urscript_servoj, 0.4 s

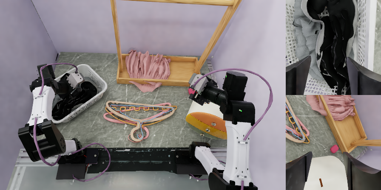R joints -3 52 78 -64 -34 -61, 225 -249 347, 69 52 -50, 72 -45 53, 57. L joints 17 76 62 -48 26 68, 304 359 168, 54 -29 -79, -74 -61 -28, 64. Camera -186 10 966, 52 -4 -86, 0 -100 4
servoj([-0.0574, 0.9023, 1.3533, -1.1128, -0.5997, -1.0636]) # right
rq_move(88) # right
servoj([0.3018, 1.3266, 1.0737, -0.8422, 0.4544, 1.1855]) # left
rq_move(67) # left

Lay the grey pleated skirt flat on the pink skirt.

servoj([-0.0577, 0.9025, 1.3533, -1.1092, -0.5997, -1.0630]) # right
rq_move(86) # right
servoj([0.3061, 1.3255, 1.0078, -0.8671, 0.4828, 1.1865]) # left
rq_move(66) # left
